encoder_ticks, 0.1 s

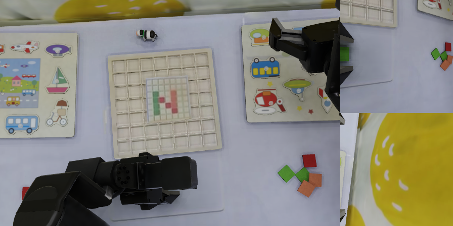R joints -1 -14 -6 -141 -32 82 -13, 460 -228 216, 80 10 -59, 14 -99 1, 107. L joints 1 32 -53 -133 -38 59 -63, 210 3 49, 1 -51 -86, -100 -2 0, 35. Camera 158 5 837, 23 -1 -97, -4 -100 0
2042,1888,1980,441,1687,2984,1897,107,2062,2416,1448,533,1617,2722,1335,35

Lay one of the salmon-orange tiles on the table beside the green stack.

2042,1888,1980,441,1687,2984,1897,107,2063,2418,1452,533,1615,2719,1331,35
